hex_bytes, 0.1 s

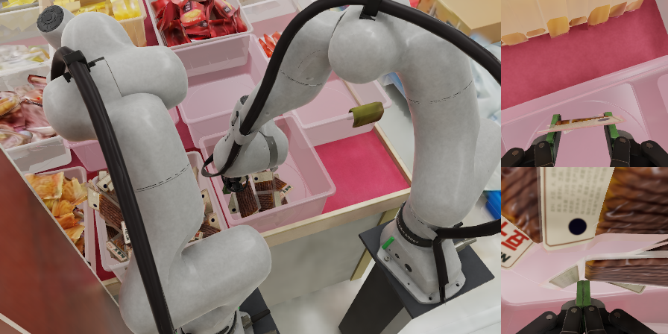R -63 1092 694, -22 97 -10, 28 -4 -96, 1. L -400 914 975, 11 90 42, 99 -14 4, 50. Camera 1113, 0 82 58, 100 0 0

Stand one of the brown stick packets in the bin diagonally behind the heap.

800800800800800800FB67FB8037FC800800800CA6
